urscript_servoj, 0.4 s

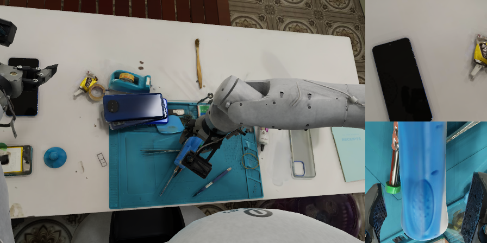R joints 7 -65 -34 -98 -59 -52 19, 302 -62 56, -19 14 -97, 58 82 1, 59. L joints 88 -75 -111 -117 56 -24 -64, 460 343 209, 79 -23 -57, -26 -96 2, 120. Camera 153 196 852, 25 -27 -93, -7 -96 26
servoj([0.1260, -1.1390, -0.5900, -1.7118, -1.0348, -0.9035, 0.3367]) # right
rq_move(131) # right
servoj([1.5279, -1.3055, -1.9438, -2.0425, 0.9835, -0.4214, -1.1171]) # left
rq_move(0) # left

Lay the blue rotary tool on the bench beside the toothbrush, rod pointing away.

servoj([0.1277, -1.2129, -0.7032, -1.6498, -1.0665, -0.8077, 0.2434]) # right
rq_move(128) # right
